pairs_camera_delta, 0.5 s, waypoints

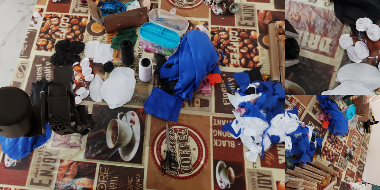R 437 73 501, -32 -47 82, 92 -36 15, 107. L -184 96 686, 0 34 94, 98 -17 7, 39. Camera 711, 0 -35 -94

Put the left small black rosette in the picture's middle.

L: position x=+70 y=+0 z=-3 rotation rx=+0.2 ry=+0.1 rz=+0.0 grip=-11
